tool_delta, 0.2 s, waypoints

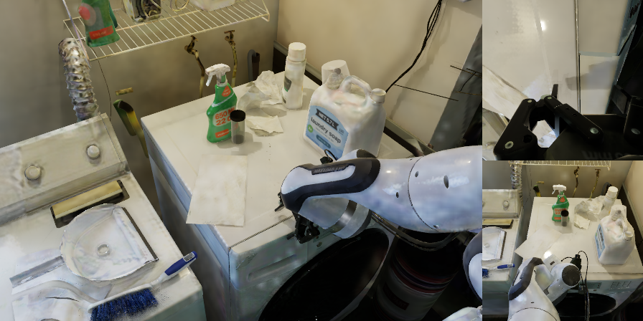R 114 834 641, -42 88 23, 37 40 -84, 78. Camera 925, 0 69 73, 100 0 0

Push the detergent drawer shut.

R501493506501500499501
